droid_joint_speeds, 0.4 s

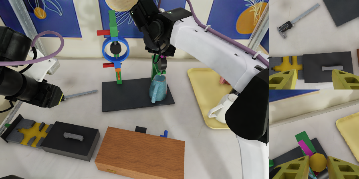R joints 38 118 123 -57 42 42, 469 -85 270, 76 -25 -60, -32 -95 0, 21. L joints -13 58 67 -66 -4 5, 245 266 239, 54 -4 -84, -24 -96 -11, 44. Camera -81 -9 606, 70 4 -71, 5 -100 -1

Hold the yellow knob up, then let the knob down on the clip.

[0.00, 0.00, -0.01, 0.01, 0.01, -0.01, 0.91, 0.24, 0.01, 0.04, -0.12, 0.17, 0.07, 0.53]
